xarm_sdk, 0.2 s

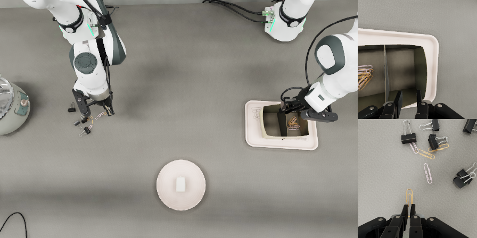R 448 -309 77, 5 -10 -99, -88 -47 0, 9. L 487 419 146, 1 -33 -95, 0 -95 33, 27. Camera 835 42 1035, -34 -4 -94, -1 100 -4
right.set_servo_cartesian([447.6, -309.0, 76.5, 179.9, -6.7, -62.0])
right.set_gripper_position(82)
left.set_servo_cartesian([486.7, 419.2, 146.5, 161.0, -0.4, 0.0])
left.set_gripper_position(256)

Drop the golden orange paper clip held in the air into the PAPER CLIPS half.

right.set_servo_cartesian([451.7, -278.9, 80.6, 179.8, -9.2, -47.0])
right.set_gripper_position(3)
left.set_servo_cartesian([482.8, 380.4, 152.1, 155.5, -0.3, -1.0])
left.set_gripper_position(247)
